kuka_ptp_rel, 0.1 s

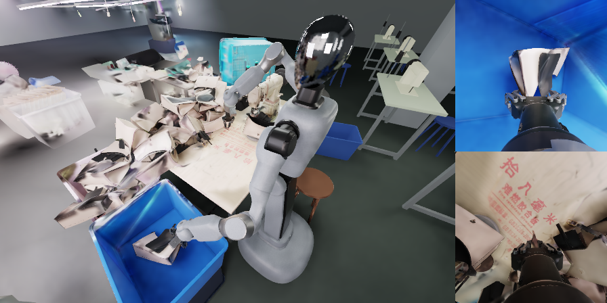R joints -129 -75 66 92 20 -8 -48, 536 -160 143, 22 -14 -97, 61 79 3, 22. L joints 78 -50 -28 -54 -125 15 -24, 362 582 -238, 43 9 -90, 90 0 43, 99. Camera -168 753 928, 45 -59 -67, -79 -61 1

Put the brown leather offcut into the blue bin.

R: PTP_REL {A1 -0.95, A2 0.68, A3 2.78, A4 2.04, A5 -3.85, A6 1.32, A7 0.67}
R: GRIP(0.0)
L: PTP_REL {A1 0.14, A2 -0.57, A3 0.47, A4 1.02, A5 0.47, A6 -0.08, A7 1.36}
L: GRIP(99.6)
